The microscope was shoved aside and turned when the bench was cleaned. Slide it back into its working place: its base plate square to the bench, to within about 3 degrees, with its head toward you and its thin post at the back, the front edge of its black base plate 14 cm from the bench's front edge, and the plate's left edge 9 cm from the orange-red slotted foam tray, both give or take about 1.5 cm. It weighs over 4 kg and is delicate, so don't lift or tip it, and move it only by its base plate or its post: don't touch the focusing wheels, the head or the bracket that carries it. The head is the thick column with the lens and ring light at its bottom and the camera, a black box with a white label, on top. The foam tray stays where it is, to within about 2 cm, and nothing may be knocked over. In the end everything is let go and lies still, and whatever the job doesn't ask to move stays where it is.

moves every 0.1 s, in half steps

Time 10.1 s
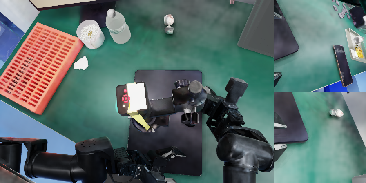C568 R520704323476558578586550489031e523647202 L498700252580560489461536415091e371649255

Re514494497 L432492481514534511489
L433494487514532511490
L432496485514532511500
R502496504503498496504 L431498488513532509500
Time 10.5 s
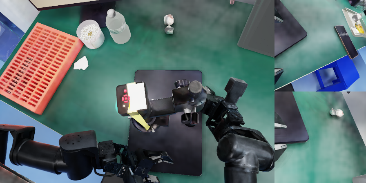C568 R520704323476558578586550490031e525646202 L485698250572566479441542431080e362643265

R501496506504494494500 L429502489513534509500
R497496513504492491508 L427506494514534511500
R498494519506492490506 L428506496514532511500
R493496522506492490509 L428510501514532511500
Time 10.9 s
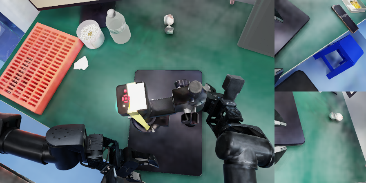C568 R520703325475557578589545495038e526646203 L473698249563572472426544449080e356636271

R496500522505494488506 L428512501514532511500
R494502523506492490509 L431518506515532512500
R490504525504492491506 L437520508515532512500
R489506523504492491509 L448524513514530511500
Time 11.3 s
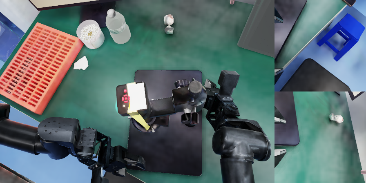C568 R519704330476556579593537502050e526645207 L459701251550581467413544476080e352629278

R486502525507492492506 L458530515514530511500
R488506520506492490505 L479530515515532512500
R486506516506492490500 L495526512515532512500
R488504511504492491500 L507516505513526507500
